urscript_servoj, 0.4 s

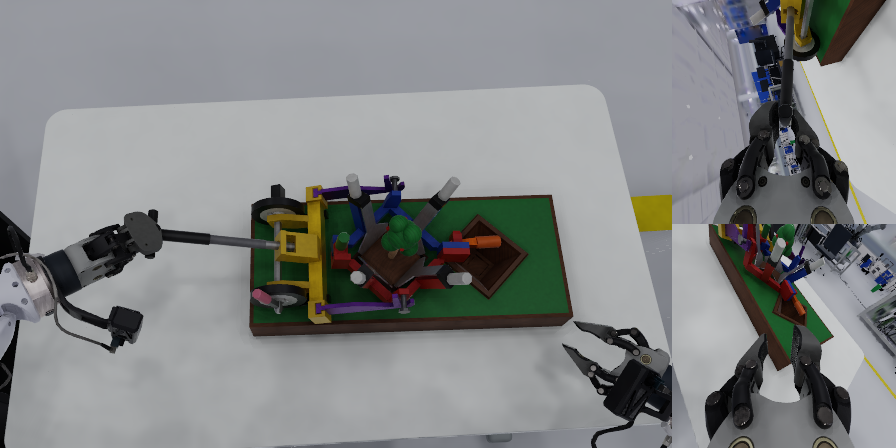R joints -2 -16 -67 -102 -47 21 -50, 335 -266 125, 66 73 -19, 72 -53 46, 29. L joints 29 -23 3 -70 111 31 44, 500 297 183, 50 -83 -25, 1 29 -96, 15. Camera 139 72 1019, 39 -2 -92, -6 -100 0
servoj([-0.0340, -0.2803, -1.1667, -1.7799, -0.8119, 0.3746, -0.8755]) # right
rq_move(187) # right
servoj([0.5119, -0.4023, 0.0599, -1.2257, 1.9397, 0.5421, 0.7739]) # left
rq_move(220) # left

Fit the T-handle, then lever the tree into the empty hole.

rq_move(184) # right
servoj([0.5012, -0.3781, 0.0652, -1.2627, 1.9749, 0.5170, 0.7428]) # left
rq_move(255) # left
